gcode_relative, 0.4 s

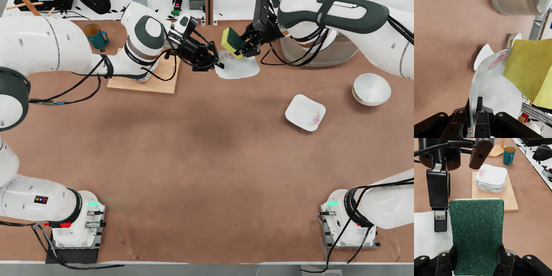R 533 -98 322, 13 69 -71, 98 -18 1, 54. L 470 -32 291, -13 -82 -56, 19 -58 79, 10. Camera -92 7 1032, 36 1 -93, 0 -100 -1

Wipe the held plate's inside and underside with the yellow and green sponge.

T1 G91 G1 X13.8 Y-5.7 Z22.9 A0.0 B0.0 C0.0 S13.2
T2 G91 G1 X0.5 Y-0.3 Z-0.2 A0.0 B0.0 C0.0 S0.0
